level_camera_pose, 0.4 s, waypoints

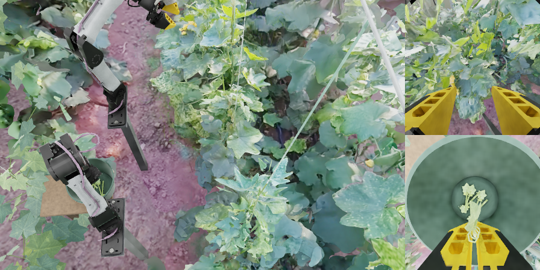R -493 1409 500, -12 99 9, 70 2 71, 4. L -116 938 949, 79 59 -15, -16 -3 -99, 60. Camera 2046, -1 89 45, 100 2 0
R377852375488599509570502571004 L471735487579559485484497401060

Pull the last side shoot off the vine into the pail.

R376865376489599511572500570000 L468745502573568492490499400060
